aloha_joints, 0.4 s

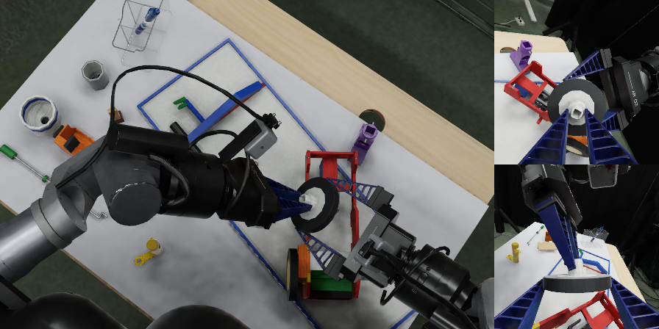R joints -44 -31 59 -49 26 -62 -51, 360 28 177, -2 99 -14, 96 6 27, 84. L joints 3 23 -13 -117 56 51 92, 351 48 192, 53 -69 -50, -38 -72 58, 24. Camera 146 -2 1197, 19 14 -97, 59 -81 0
[0.061, 0.400, -0.229, -2.041, 0.969, 0.886, 1.600, 0.23, -0.771, -0.545, 1.037, -0.852, 0.446, -1.077, -0.882, 0.81]

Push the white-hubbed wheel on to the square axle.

[0.060, 0.400, -0.229, -2.040, 0.969, 0.886, 1.600, 0.38, -0.771, -0.545, 1.037, -0.853, 0.446, -1.076, -0.882, 0.42]
